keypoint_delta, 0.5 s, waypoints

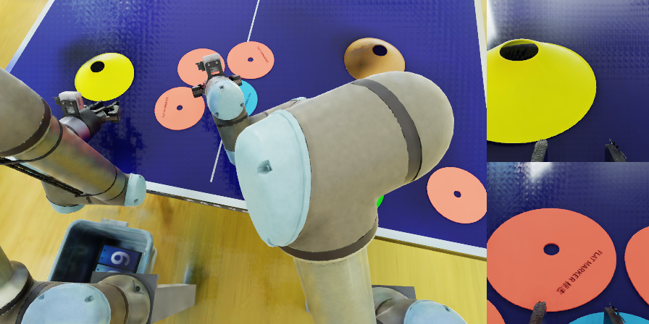R -101 718 547, -18 70 69, 96 -3 28, 45. L -410 717 470, 7 60 80, 100 -4 -6, 45. Camera 756, -2 93 37, 100 2 0

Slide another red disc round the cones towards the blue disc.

R648486397593496537585499470 L302498496471506506463507482
